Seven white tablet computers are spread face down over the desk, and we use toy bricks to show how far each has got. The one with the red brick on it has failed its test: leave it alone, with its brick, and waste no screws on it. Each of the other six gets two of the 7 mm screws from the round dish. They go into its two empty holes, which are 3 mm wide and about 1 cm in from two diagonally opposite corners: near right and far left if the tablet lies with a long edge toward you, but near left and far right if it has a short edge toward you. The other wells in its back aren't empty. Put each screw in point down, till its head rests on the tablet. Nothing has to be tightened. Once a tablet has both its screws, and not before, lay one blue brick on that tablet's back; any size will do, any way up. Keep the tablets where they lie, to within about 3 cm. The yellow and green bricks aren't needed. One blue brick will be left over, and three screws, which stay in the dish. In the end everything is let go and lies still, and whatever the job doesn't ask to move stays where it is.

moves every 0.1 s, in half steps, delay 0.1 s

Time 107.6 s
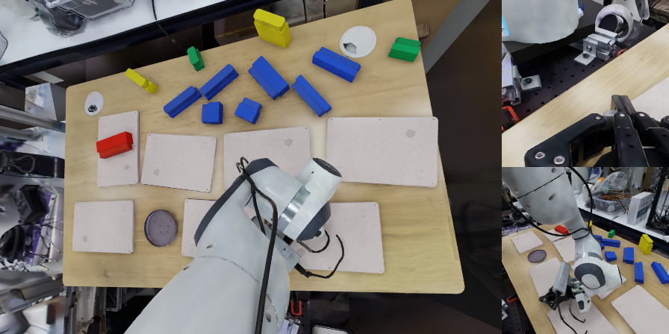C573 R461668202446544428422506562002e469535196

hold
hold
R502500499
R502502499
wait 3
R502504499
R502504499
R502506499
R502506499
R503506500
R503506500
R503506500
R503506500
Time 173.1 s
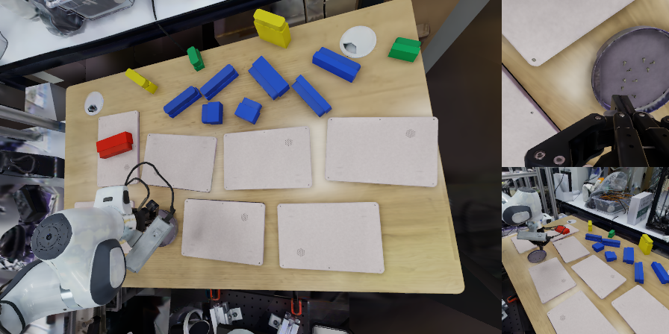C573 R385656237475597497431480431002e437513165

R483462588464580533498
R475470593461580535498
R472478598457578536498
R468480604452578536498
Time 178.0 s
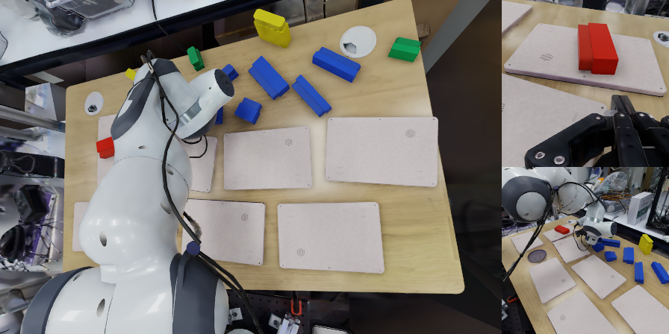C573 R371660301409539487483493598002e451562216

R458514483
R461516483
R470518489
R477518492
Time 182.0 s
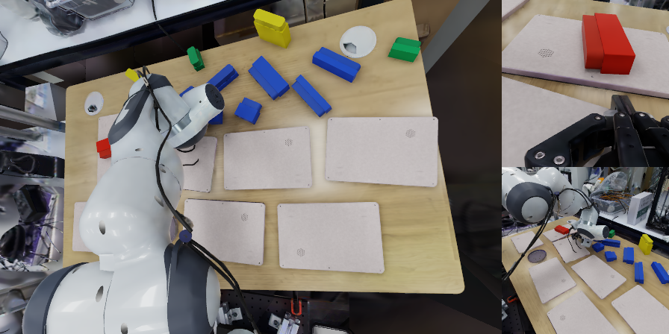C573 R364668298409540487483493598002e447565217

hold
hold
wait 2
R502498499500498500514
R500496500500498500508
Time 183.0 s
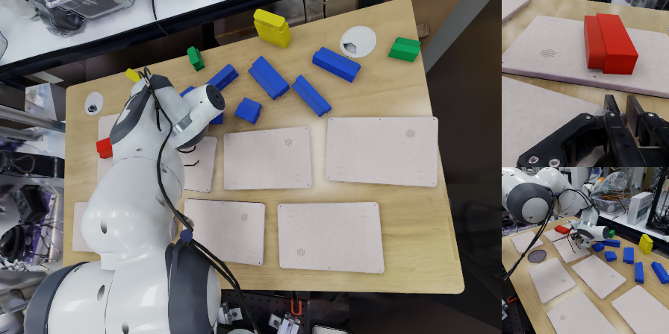C573 R364668297409540487483493598022e447565217

R508492504500500497519
R506492505500500500511
R506492505
R506492505
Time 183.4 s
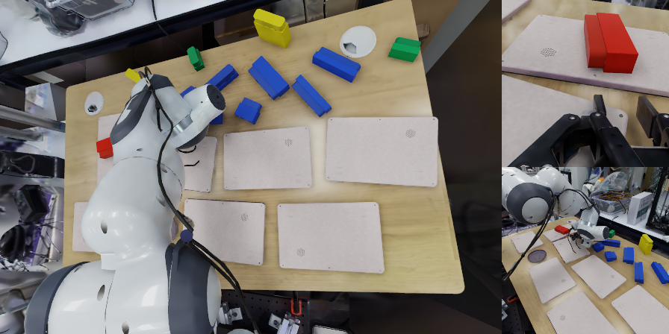C573 R364668297409540487483493598037e448565217

R506492505
R504494502
R503496500
hold
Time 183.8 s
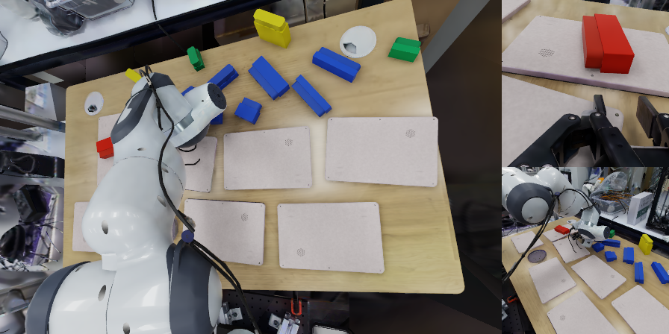C573 R365667298409539487483493598037e448565217

hold
hold
hold
R499486498502500496500
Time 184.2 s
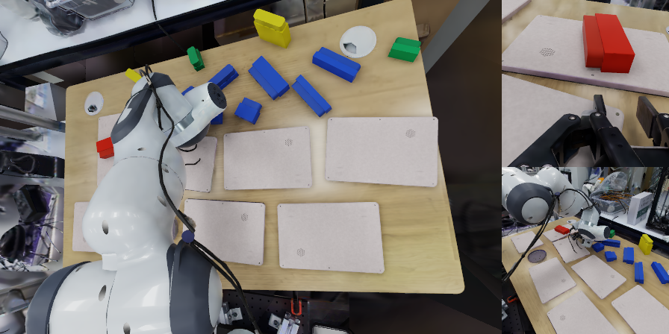C573 R365668298409540487482493598037e448565217

R500474497505498497500
R501460487517492490500
R503450476530486486500
R507450451547478479500
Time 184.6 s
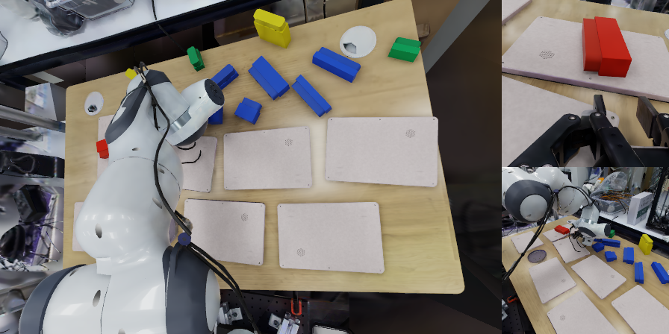C573 R366663298410542486479488597037e447561216

R513456432559472473500
R520466407567464467500
R528472390570458463500
R534480375571452462500
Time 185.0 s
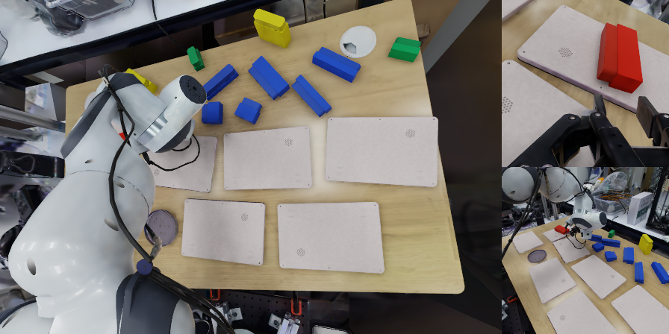C573 R366657291418556486461465585037e445547209

R541484368571448462500
R547490362568444462500
R550494359566442461500
R553496360563438461500
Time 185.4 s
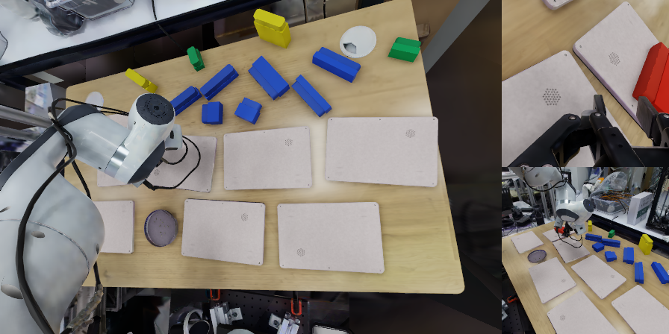C573 R370655274433573487434450557037e442532196

R553496360561434462500
R554498362557430462500
R556498365554428462500
R555500370550426463500
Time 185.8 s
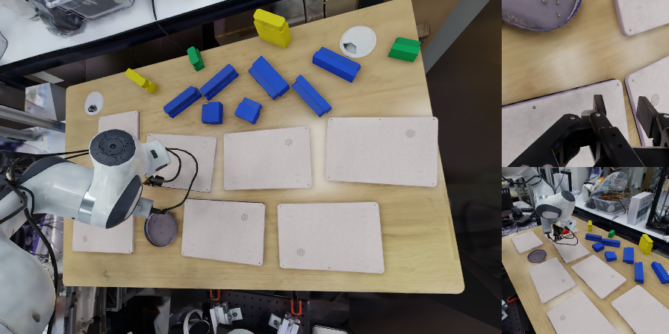C573 R376656255452587488413454517037e439521182

R554502376547424462500
R552504383542422463500
R549506389538420463500
R546510402532420465500
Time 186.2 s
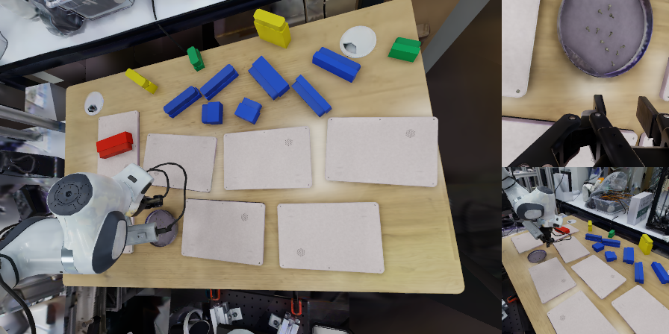C573 R382658238475596490407473475037e436515169

R539512414529422468500
R532516434522430472500
R525520448517438476500
R514522468515452482500
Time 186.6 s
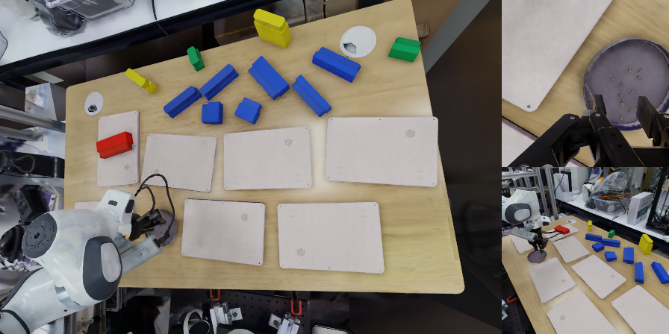C573 R387661225497600493422493438037e435513162

R506522481511462488500
R499520491508474494500
R493520497505482497500
R488522501504488499500
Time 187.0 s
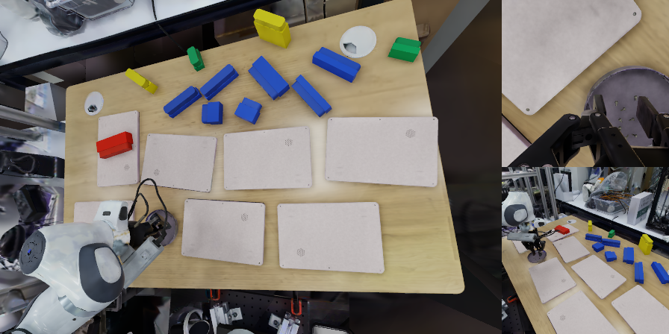C573 R389663223503600496430500428037e435513162

R487522502504492502500
R485520503502494503500
R485516503502496506500
R486512505502496506500
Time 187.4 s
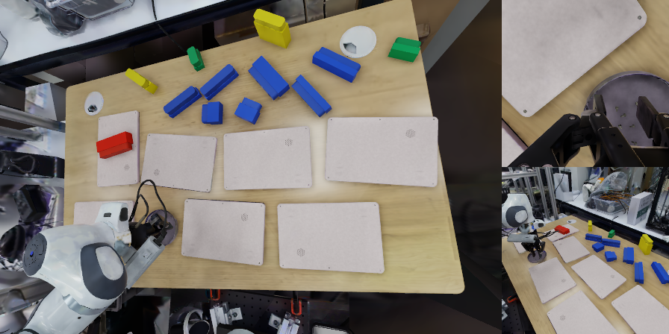C573 R390665222505600496432501427037e435513164

R486510508503496505500
R486508508503496505500
R487506506503496505500
R486506505
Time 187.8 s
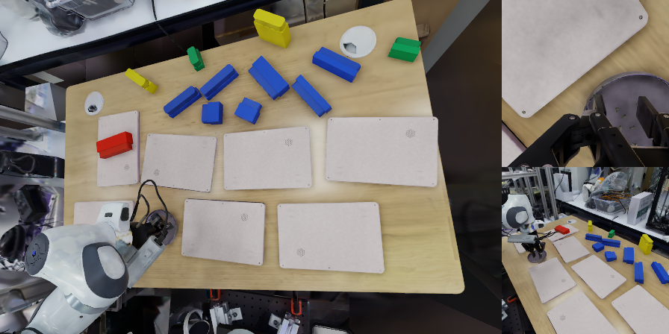C573 R389666223504600497432501427037e434513165

R488506504
R494506502
R498504501
R501500502
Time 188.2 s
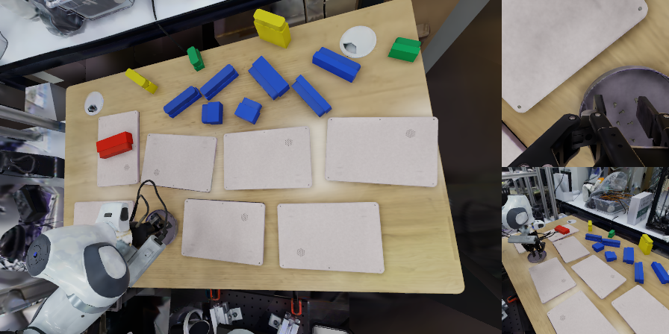C573 R388666223503600498433500426037e434514166

R501498502
hold
hold
R500498500500500500479
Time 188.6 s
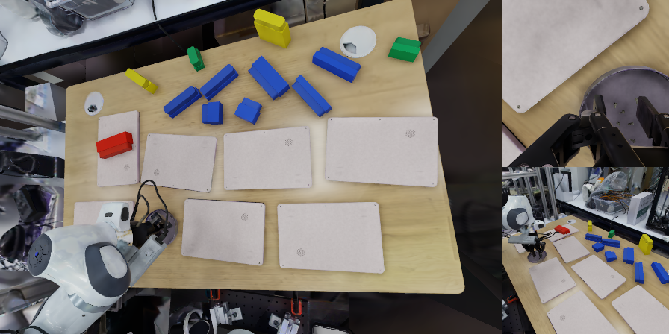C573 R388667223502600498433500426037e434514166

R500500500500500500479
R500502500500500500482
R500504500500500500492
R500506500
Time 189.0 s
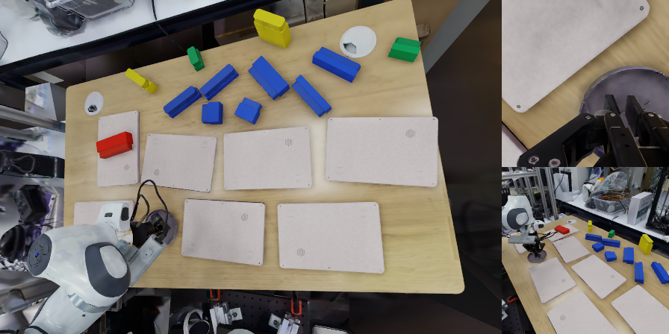C573 R388667223502600498433500426015e434514166

R500510500
R500514500
R497518500
R497520500
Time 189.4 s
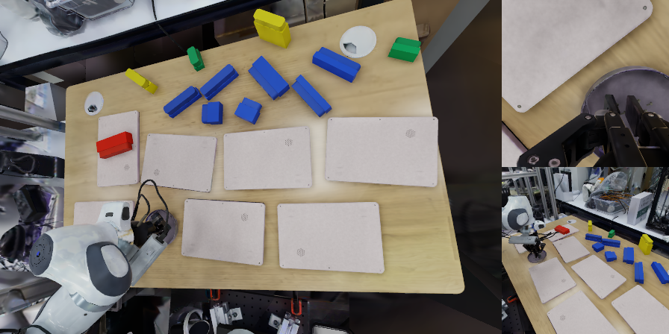C573 R388667223503600498434500425016e434514167

R496520498
R494518499
R494514499
R496512501
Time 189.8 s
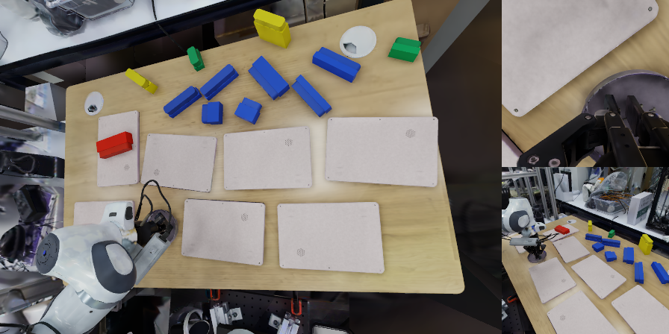C573 R388670223502600498435500424016e434515169

R494510502
R494508502
R494508502
R494508502
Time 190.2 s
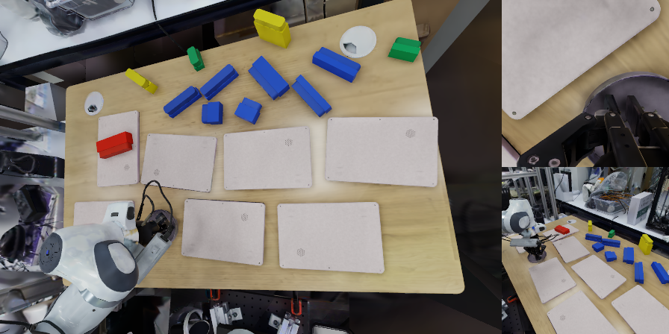C573 R388671223502600498435500424016e433516170

R494508502
R494508502
R494506502
R494506502
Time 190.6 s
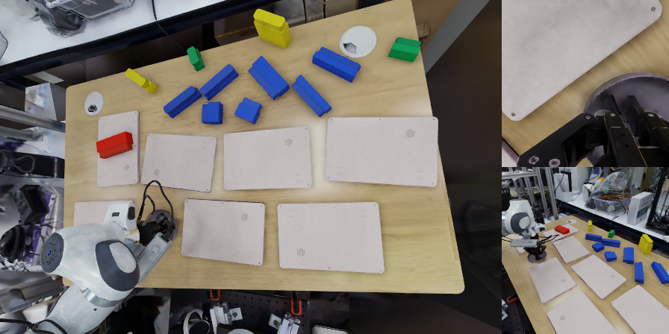C573 R389671223502600498435500424016e433516171

R494506502
R494508502499506498494
R494508502499504498494
R496506501
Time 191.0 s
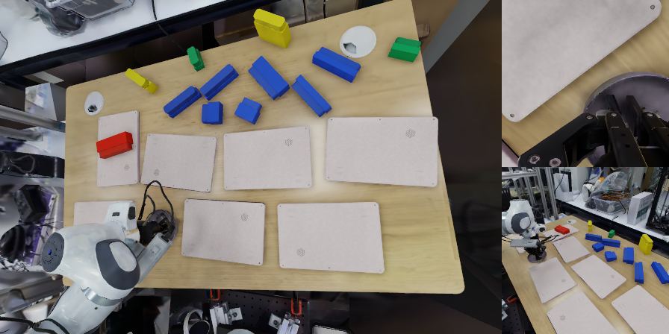C573 R388672223503600498434500425009e433516171

R497504500
R497504500
R497504500
R497504500
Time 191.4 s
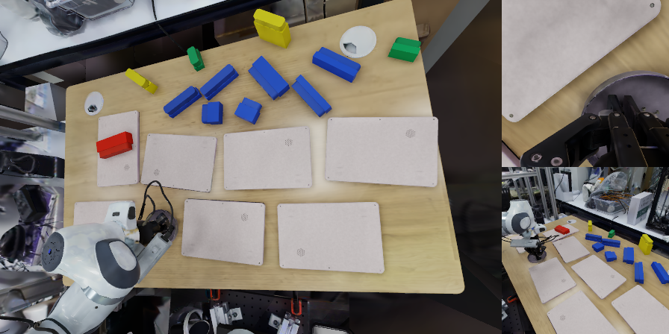C573 R388672223503600498433500425010e433516171

R497504500
R497504500
R497504500
R497504500
